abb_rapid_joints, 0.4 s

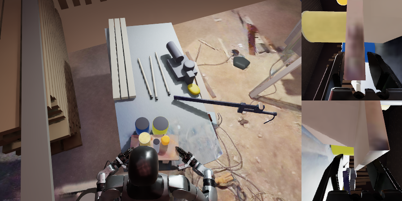R joints 10 -48 -10 1 -67 -53 -32, 215 -176 81, 68 73 -5, 4 3 100, 34. L joints 13 24 12 -18 66 -53 6, 211 83 73, 70 -72 0, -4 -3 -100, 36. Camera -88 -6 1096, 53 -1 -85, 1 -100 2
T_ROB_R: MoveAbsJ [10.4,-47.6,-10.2,0.7,-66.9,-53.1,-32.4], vmax, fine, tool0;
T_ROB_R: g_MoveTo 34.4;
T_ROB_L: MoveAbsJ [13.3,24.2,12.1,-18.4,65.8,-53.2,5.7], vmax, fine, tool0;
T_ROB_L: g_MoveTo 35.8;

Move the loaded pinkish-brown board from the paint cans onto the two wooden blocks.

T_ROB_R: MoveAbsJ [12.4,-49.2,-11.7,1.0,-67.1,-54.1,-34.8], vmax, fine, tool0;
T_ROB_R: g_MoveTo 51.6;
T_ROB_L: MoveAbsJ [15.5,25.6,13.7,-19.0,65.2,-54.3,7.6], vmax, fine, tool0;
T_ROB_L: g_MoveTo 51.4;
